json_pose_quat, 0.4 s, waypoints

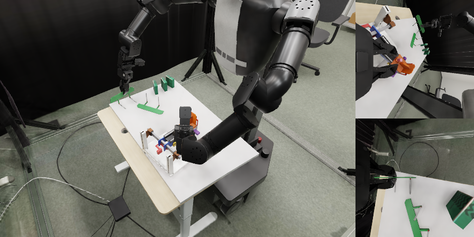R 427 -503 58, 26 4 -97, -21 98 -1, 3. L 340 28 166, -49 -69 -53, -81 59 -2, 27. Camera 788 645 964, -40 -59 -70, -83 56 0
{"right": {"position": [0.427, -0.503, 0.058], "rotation": [0.131, -0.104, 0.986, 0.009], "gripper": 0.003}, "left": {"position": [0.340, 0.028, 0.166], "rotation": [0.428, 0.389, -0.783, 0.229], "gripper": 0.027}}

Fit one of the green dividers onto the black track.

{"right": {"position": [0.428, -0.504, 0.071], "rotation": [0.131, -0.103, 0.986, 0.008], "gripper": 0.000}, "left": {"rotation": [0.429, 0.389, -0.783, 0.229]}}
